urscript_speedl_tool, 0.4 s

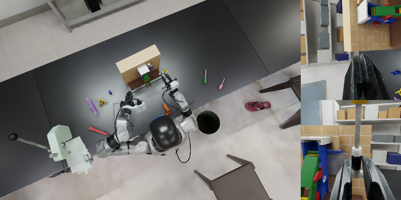R 67 969 376, -54 -32 78, 83 -1 56, 13. L -110 855 227, 9 40 91, 16 90 -41, 0. Camera 1189, -1 98 22, 100 1 0

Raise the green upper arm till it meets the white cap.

speedl(in_tool([-0.042, 0.031, -0.002, -0.20, -0.44, -0.04]), a=5) # right
rq_move(254) # right
speedl(in_tool([-0.006, 0.014, 0.049, 0.56, 0.21, 0.79]), a=5) # left
rq_move(255) # left
